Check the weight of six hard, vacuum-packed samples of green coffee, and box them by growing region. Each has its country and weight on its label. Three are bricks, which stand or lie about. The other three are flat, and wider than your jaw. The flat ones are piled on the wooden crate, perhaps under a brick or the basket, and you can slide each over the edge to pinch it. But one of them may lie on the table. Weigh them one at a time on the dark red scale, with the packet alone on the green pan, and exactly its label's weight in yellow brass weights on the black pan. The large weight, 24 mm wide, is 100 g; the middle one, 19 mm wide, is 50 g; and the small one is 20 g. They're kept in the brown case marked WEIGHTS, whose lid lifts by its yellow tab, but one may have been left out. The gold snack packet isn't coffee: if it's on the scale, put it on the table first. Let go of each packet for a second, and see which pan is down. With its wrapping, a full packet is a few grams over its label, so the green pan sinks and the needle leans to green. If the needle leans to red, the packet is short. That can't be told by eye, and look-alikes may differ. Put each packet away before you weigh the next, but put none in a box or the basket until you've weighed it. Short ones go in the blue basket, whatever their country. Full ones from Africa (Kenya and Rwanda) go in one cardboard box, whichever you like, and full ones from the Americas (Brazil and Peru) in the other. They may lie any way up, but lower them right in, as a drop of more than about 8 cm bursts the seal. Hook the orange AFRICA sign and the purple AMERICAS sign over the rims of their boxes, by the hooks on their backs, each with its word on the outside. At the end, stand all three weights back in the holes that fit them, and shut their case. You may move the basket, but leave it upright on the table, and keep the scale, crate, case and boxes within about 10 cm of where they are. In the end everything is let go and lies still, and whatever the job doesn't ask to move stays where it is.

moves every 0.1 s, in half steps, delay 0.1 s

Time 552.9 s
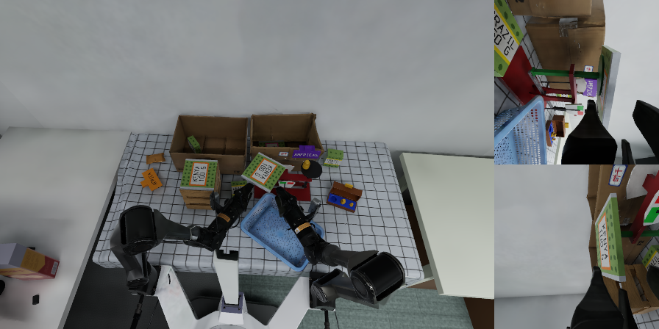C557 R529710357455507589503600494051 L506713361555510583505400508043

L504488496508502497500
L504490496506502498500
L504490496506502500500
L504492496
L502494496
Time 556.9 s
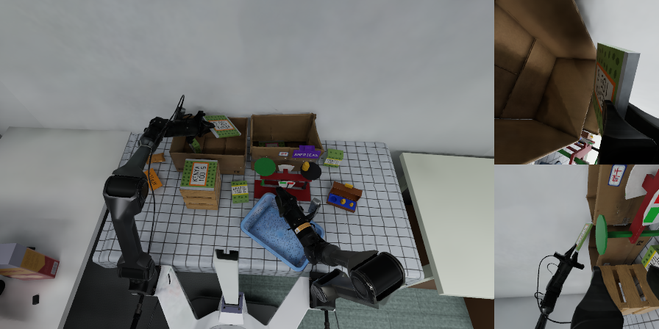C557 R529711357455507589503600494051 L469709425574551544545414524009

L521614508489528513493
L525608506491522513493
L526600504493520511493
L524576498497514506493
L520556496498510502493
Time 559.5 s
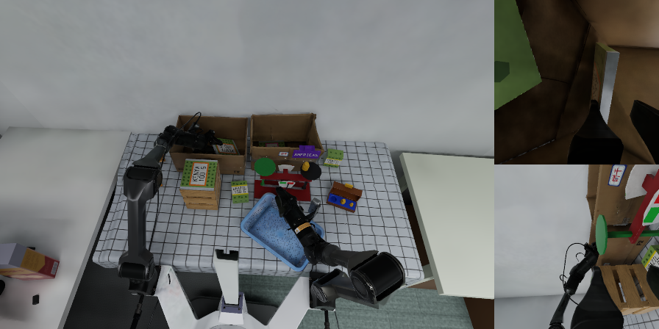C557 R529711357455507589503600494051 L473738426574562526558421522048

hold
hold
hold
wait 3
L488472497502498500500
L475444494502496498500
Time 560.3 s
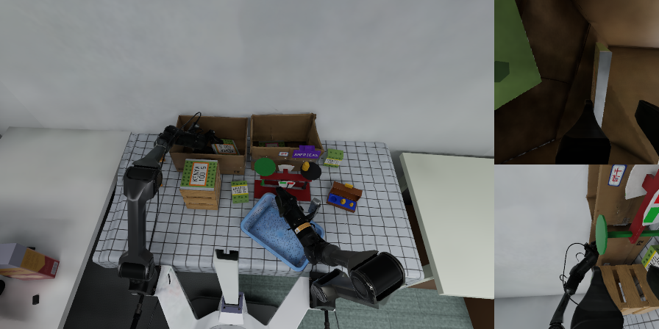C557 R529711357455507589503600494051 L473737426574561526557421522049

L475402490505490492500
L479378486507486485500
L484378473511488485500
L487388467513492489500
L480422451521506508512
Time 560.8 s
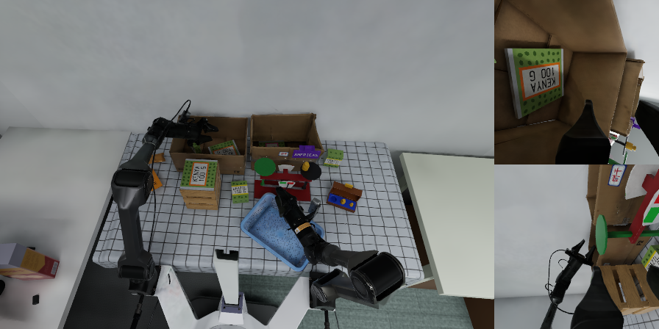C557 R529711357455507589503600494051 L469711424576552538550415517049

L473452438530518526512
L464488423538534545520
L457514415543546561514
L452530410544554567521
L450536406544560569514
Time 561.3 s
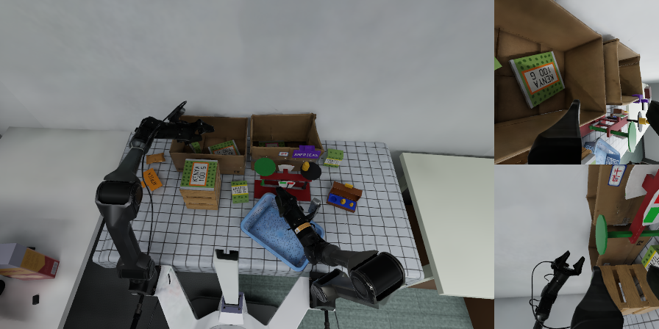C557 R529711357455507589503600494051 L463702411569561539571432481080

L452536406542564569520
L452534408540566567513
L455536411533562561507
L459540415529560558500
L471552436515544541500
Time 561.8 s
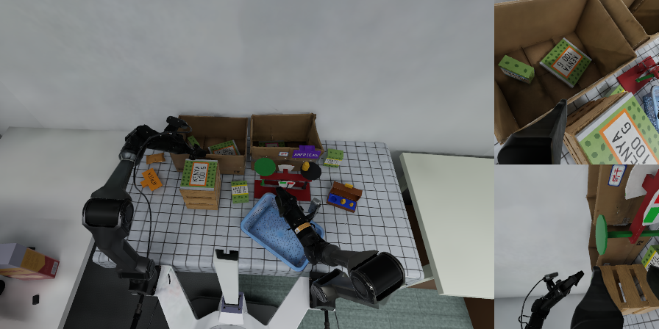C557 R529711357455507589503600494051 L454704393554577534572478435100

L482562455506530528500
L496558470499516514500
L504548478499508508500
L503532486
L501520490
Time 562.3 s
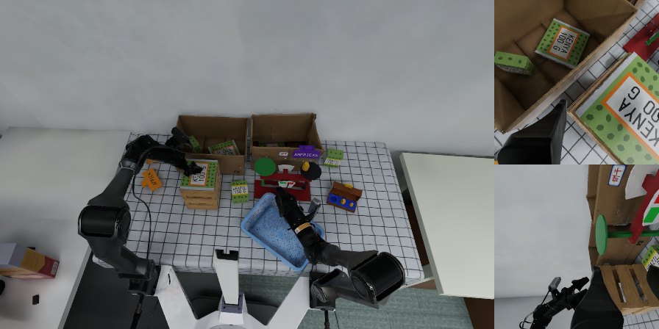C557 R529711357455507589503600494051 L454711387550581530564488425100

L500516494
L500516494
L500516494
L500516494
L500514496
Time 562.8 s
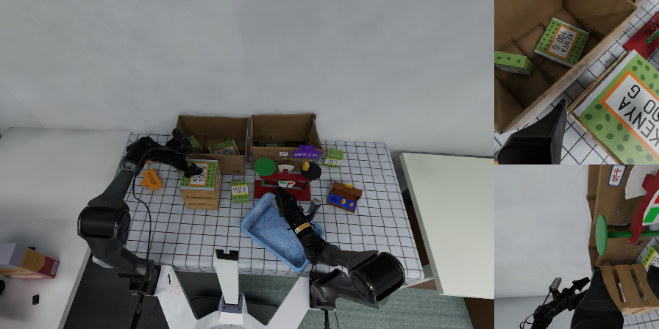C557 R529711357455507589503600494051 L454712386550581530564488424100

L498510498
L498508498
L498506500
L498504500
hold
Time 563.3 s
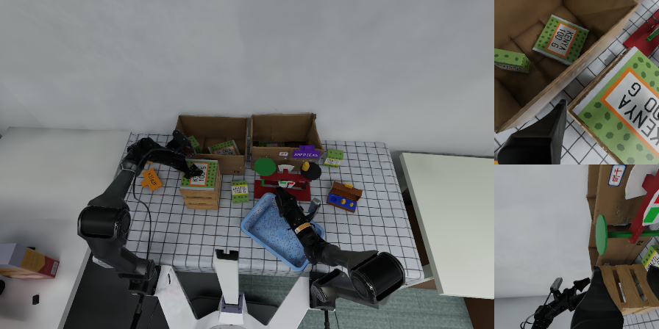C557 R529711357455507589503600494051 L453713386549582529564488424100

hold
R472502500500490498500 L504504498
R444504503498480498500 L505506494
R400506502498464496496 L507506491
R367512499498452496500 L507504491
R351514494498446498494 L509500489
R347514491500444498500 L509498489
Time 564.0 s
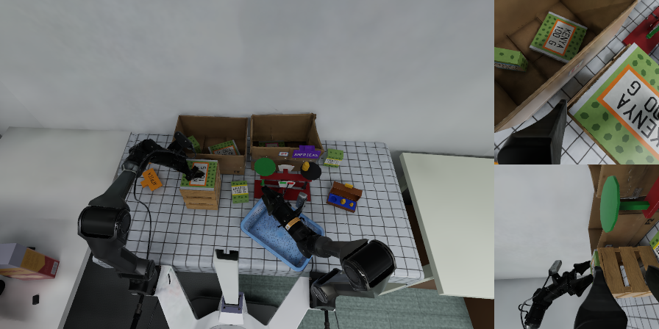C557 R511712357437509577506600493046 L455714385549582529564488424100

R362510487500450502500 L513498483
R378506486502454502500 L514500481
R409504487502466504500 L518498476
R431504488502474502500 L518498474
R459502491502484502500 L520498472
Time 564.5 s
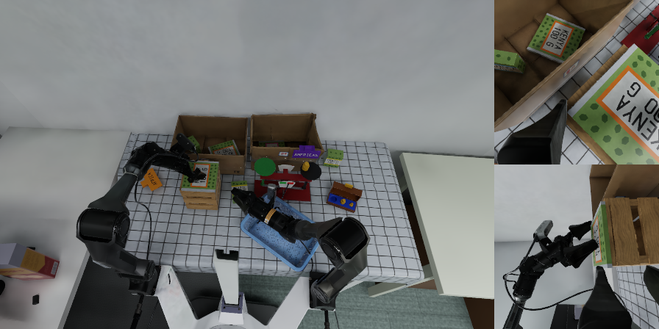C557 R489713356418508556507600496044 L457714383549582530564490424100

R477502494500490502500 L520498472
R490502497 L518498472
R492502497 L518500472
R494500498 L518498472
R494500498 L518498472
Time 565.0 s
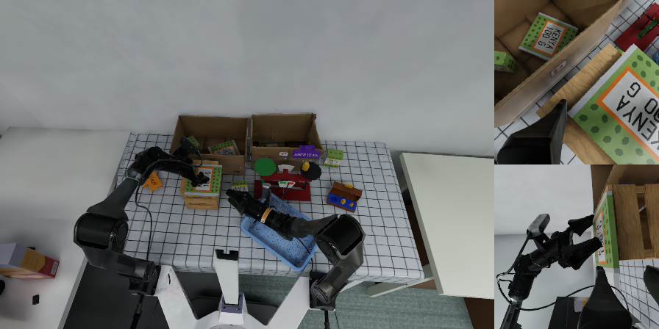C557 R487714355416508554507600496044 L460714379549582530564490424100

R496500498 L518498472
L518500474
L512498481
L507498485
L498480496498498496500
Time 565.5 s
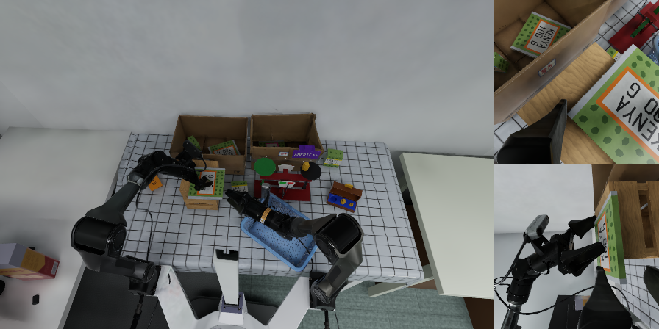C557 R486714355415507553506600496044 L463714376549582530564490424100

L490460505
L474442526499498492500
L458430548503498488500
L451434558507500483500
L451438558508502481500
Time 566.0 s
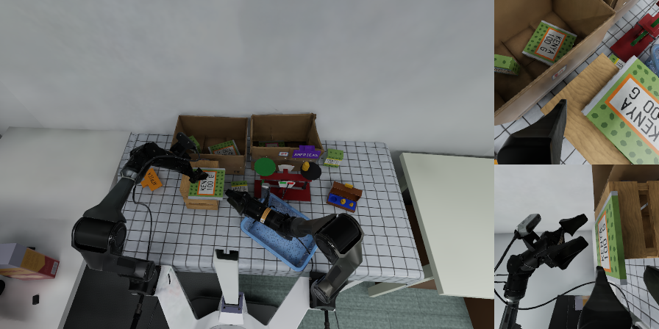C557 R486714355415507553506600496044 L457705382552579532565487425100

L462450545509504483500
L473458532507504487500
L487472515503504492500
L496484504502504494500
L502490500
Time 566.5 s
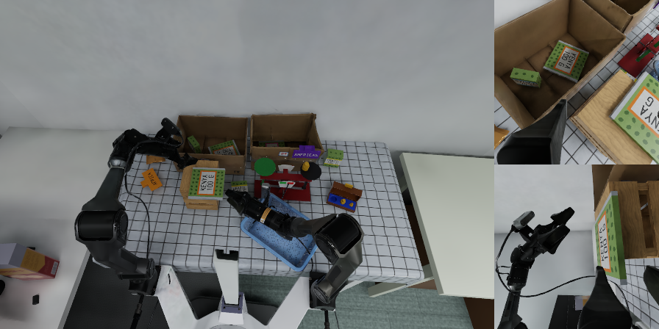C557 R486714355415507553506600496044 L451699390557574535564487424100

L504492500
L502492500
L502492500
L502492500
L502496500
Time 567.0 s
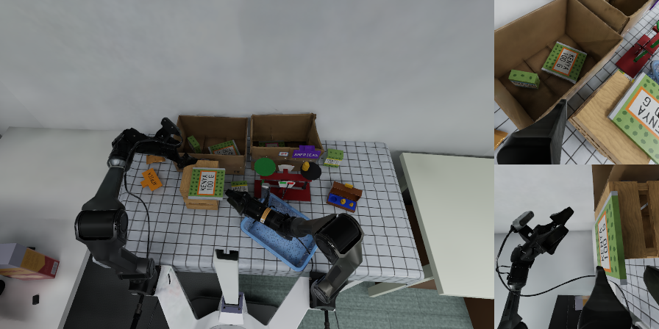C557 R486714355415507553506600496044 L451698390558573535563486424100

hold
hold
hold
R475500516
R452502530
R443504537
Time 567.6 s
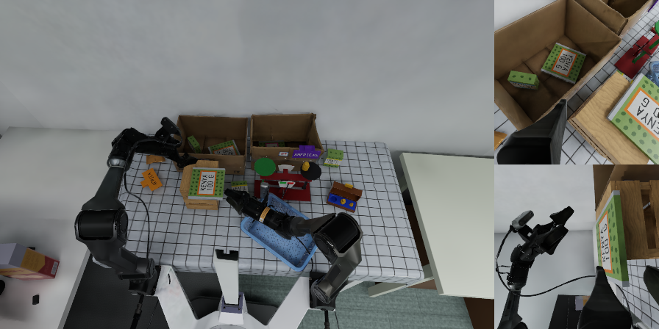C557 R482713357415506552505600497044 L451698390559573535563486424100

R451508536
R472508524
R489508513
R498508504498504498460
R500508504498504498460
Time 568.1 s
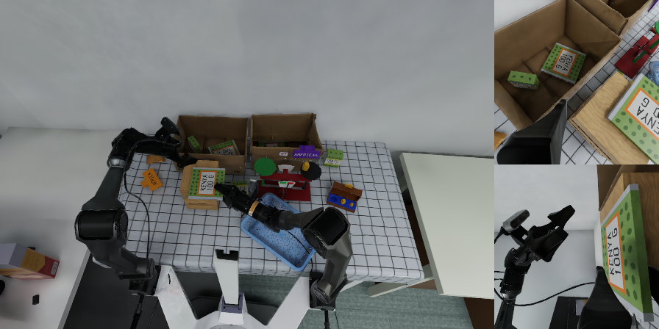C557 R476713361415506552505600497029 L451698390559573535563486424100

R500506504500502498472
R502504504500502498492
R502504502500502498493
R502504502500502498493
R502504502500502498493
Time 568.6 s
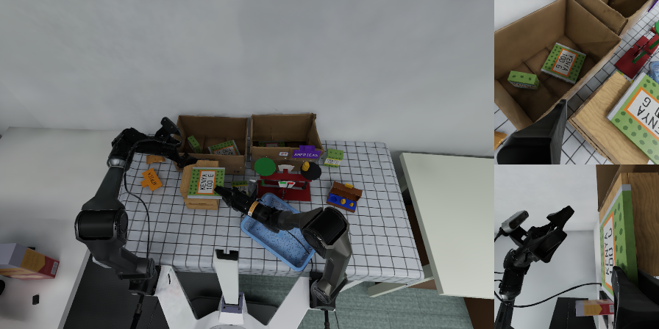C557 R476714361415506552505600497009 L451698390559573535563486424100

R508480503
R516458503500506498493
R547448508502518498493
R578440516508528497493
R616444523514540499493
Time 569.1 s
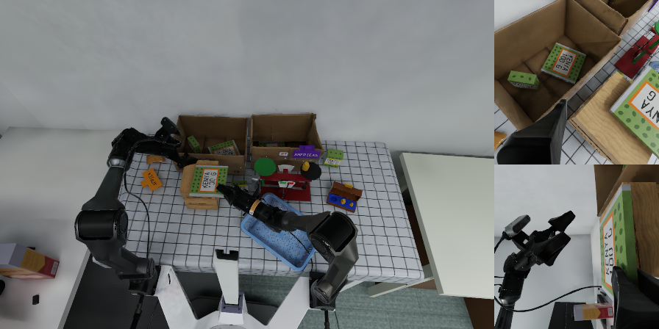C557 R481709362419510558509600496009 L451698390559573535563486424100

R645452528518546499493
R661458527512550505493
R663458525505552512493
R644466518501546514493
R626476514499540510493
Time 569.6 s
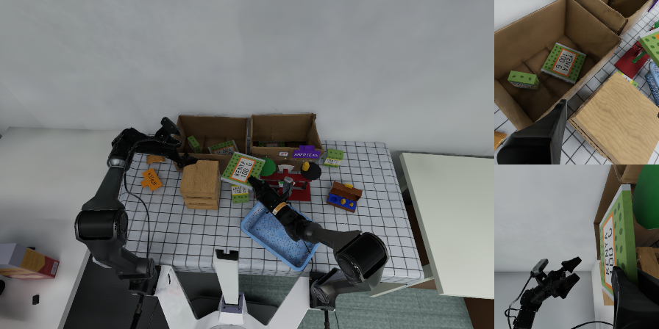C557 R511703367444507583507600496009 L451698390559573535563486424100

R587500507498528506493
R556516503498518504493
R530524500502508504493
R514526501506504503493
R506514500506502503493
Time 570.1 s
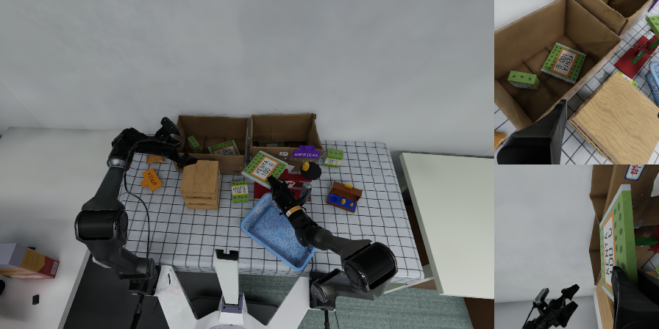C557 R523708369456509589504600492009 L451698390559573535563486424100

R502504498
R502500498502500502540
R502500498502498502540
R502500496502498502533
R502500496502500502513
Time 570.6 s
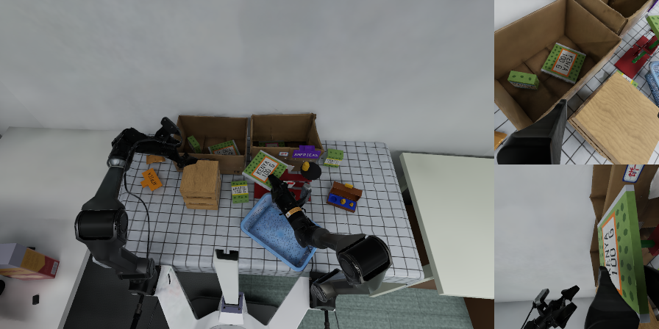C557 R524709369456507589503600493048 L451698390559573535563486424100

hold
hold
hold
hold
R498508500
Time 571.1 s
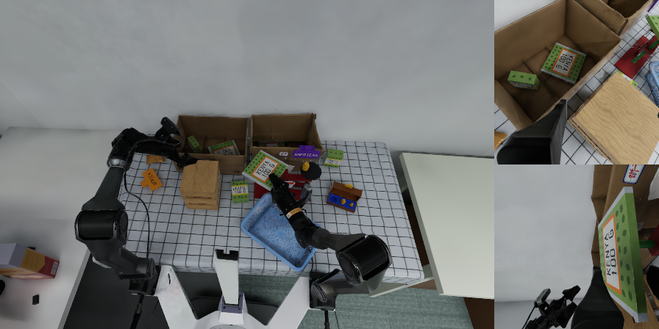C557 R524709369456507590503600494050 L451698390559573535563486424100

R500514500
R500512500
R500506500
hold
hold
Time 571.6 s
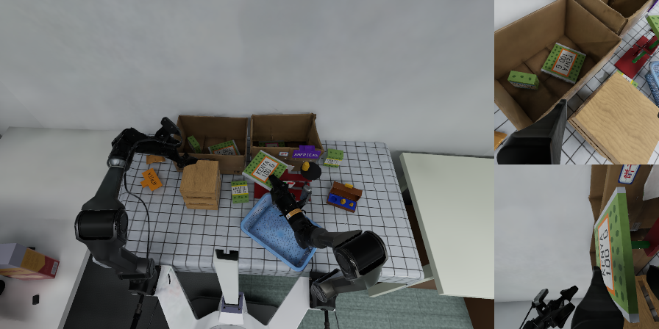C557 R524711369456507590503600494050 L451698390559573535563486424100

hold
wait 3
R514500475 L530504496519504512492
R526500452498500498500 L562510493540508525492
R550506446499506488500 L587516485563514535484
R566512452500512478500 L595516480578518540488
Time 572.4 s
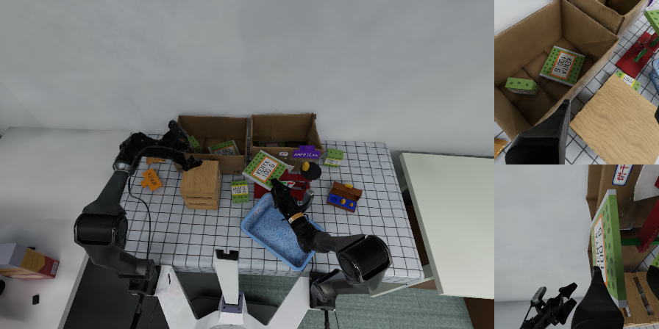C557 R527711363456508590504600493050 L460701387554573542559503419087

R593534480498520454495 L596508476585520533483
R613548505497528434495 L598500474586522525488
R622558520489528419493 L596488468588524515483
R622564524485524409495 L595480462587526507489
R628566524474518408493 L590482450587532505484
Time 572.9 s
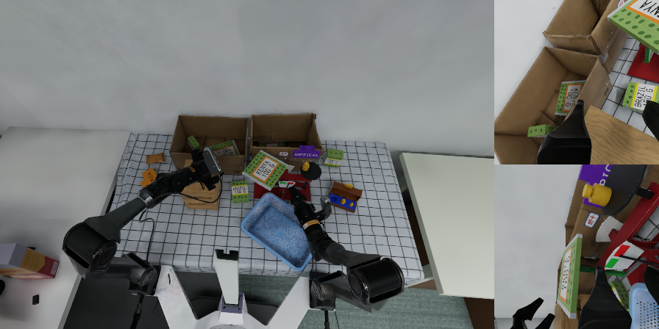C557 R550721362480527594544589484042 L481705379552552567539556427060

R632562523468516408495 L589486438587538505489
R638566517459510411493 L585500431589546513488
R643568508451508416495 L580512427590550519493
R648566500445502422494 L566510446590544525500
R648564496440494427500 L555506463590536527500
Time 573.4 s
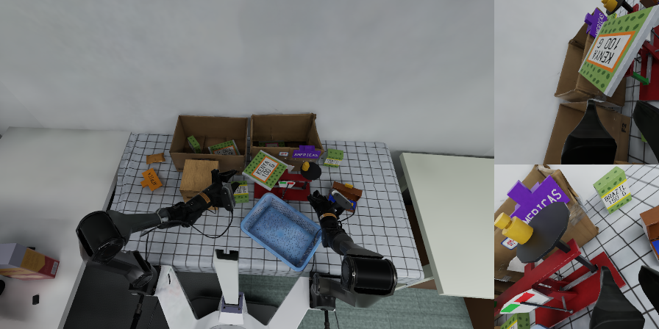C557 R578735365512554583582542461031 L497708367570519569512592463043

R632556493443490440500 L539500483576524520500
R616548491448486450500 L525498490563518515500
R581546503465490469500 L513494493539510507500
R556546518478492482500 L505492492520506502500
R534542527491496491500 L503492492508504499500
